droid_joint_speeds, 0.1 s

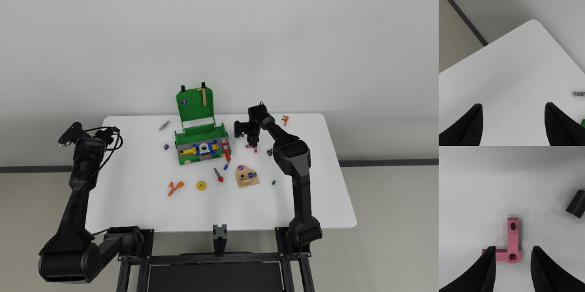R joints 17 132 -103 0 65 -74, 440 -171 59, 1 0 -100, 100 2 1, 28. L joints 1 62 -61 25 60 -61, 272 394 317, 51 39 -77, 77 -60 21, 49. Camera -126 -9 991, 50 -1 -87, -2 -100 1

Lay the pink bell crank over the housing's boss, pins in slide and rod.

[0.00, 0.09, 0.06, 0.00, -0.16, 0.00, 0.70, 0.00, 0.00, 0.00, 0.00, 0.00, 0.00, 0.50]
